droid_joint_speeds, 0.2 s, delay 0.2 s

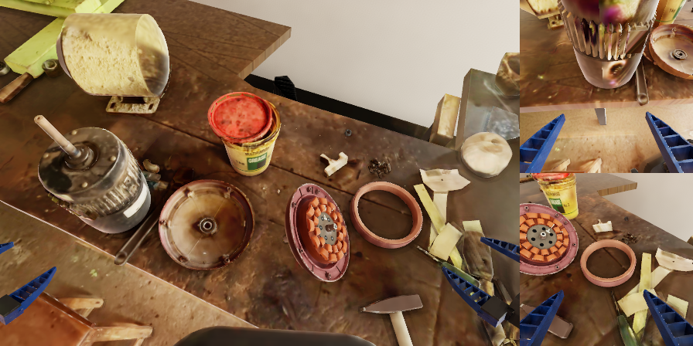R joints 50 -57 -60 -121 50 -60 36, 282 -380 128, 70 51 -49, 56 -83 -6, 102. L joints 34 38 72 -130 -73 -82 -56, 244 409 117, 75 -33 -57, -39 -92 2, 102. Camera 128 -15 659, 51 2 -86, 5 -100 0

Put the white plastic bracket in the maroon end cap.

[-1.34, -0.44, 1.23, 0.92, -0.43, -0.31, -0.70, 0.00, 0.00, 0.00, 0.00, 0.00, 0.00, 0.00, 0.00, 0.00]
